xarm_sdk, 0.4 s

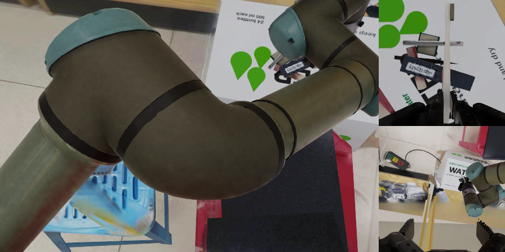R 377 -363 872, 50 0 -87, -2 100 -1, 88. L 613 -201 288, -1 0 -100, 73 -68 -1, 11. Camera 146 -8 1285, 30 9 -95, 2 -100 -9
right.set_servo_cartesian([377.3, -362.7, 872.5, -179.3, 29.9, -178.7])
right.set_gripper_position(850)
left.set_servo_cartesian([612.8, -201.4, 288.5, -179.6, 0.2, 47.3])
left.set_gripper_position(111)

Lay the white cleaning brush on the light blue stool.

left.set_servo_cartesian([617.1, -159.9, 289.9, -180.1, -0.2, 44.0])
left.set_gripper_position(0)
